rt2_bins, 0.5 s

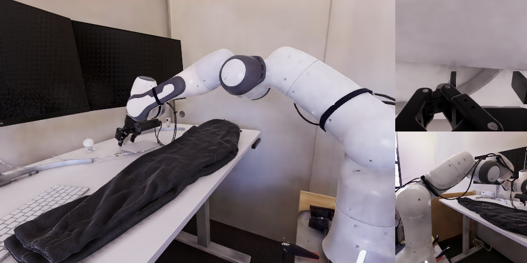R 890 -86 22, 50 1 -87, 2 100 3, 70. Camera 148 534 297, 47 -85 -25, -88 -47 -4

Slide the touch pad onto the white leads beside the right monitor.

0 128 128 120 128 127 128 51
